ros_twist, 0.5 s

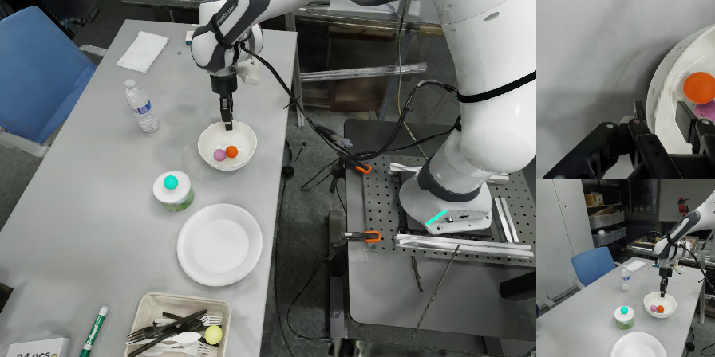R 561 -234 18, -6 32 -95, -14 94 33, 35. Camera 378 403 776, 5 -51 -86, -100 -9 0

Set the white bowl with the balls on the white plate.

twist: {linear: {x: 0.001, y: 0.000, z: 0.000}, angular: {x: 0.00, y: 0.00, z: 0.00}}
gripper: {position: 0.036}
